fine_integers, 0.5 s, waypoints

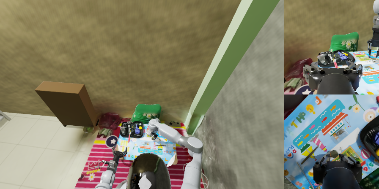R 549 -67 38, 5 -5 -100, 65 76 0, 30. L 417 223 124, 95 -12 -27, -13 -99 -2, 97. Camera -43 26 1274, 70 4 -71, 9 -100 3
54855,-6689,3846,10643,28855,-425,2992,41686,22339,12411,24489,-1834,18539,9660

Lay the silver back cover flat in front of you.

48656,-4126,3863,10570,28910,-408,2228,41686,22339,12411,24489,-1834,18539,9660
